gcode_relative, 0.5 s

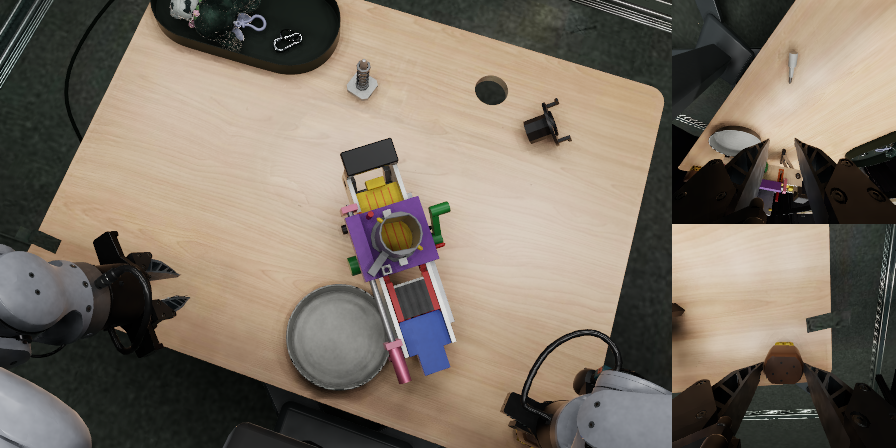R 176 -215 46, 0 1 -100, -14 -99 -1, 45. L 192 253 120, 37 -34 -86, 72 69 4, 29. Camera 93 23 937, 27 9 -96, 33 -95 0

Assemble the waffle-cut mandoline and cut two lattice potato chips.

T1 G91 G1 X0.0 Y0.0 Z0.0 A0.0 B0.0 C0.0 S0.0
T2 G91 G1 X-23.2 Y42.2 Z-24.7 A-5.5 B-3.8 C-2.2 S29.8
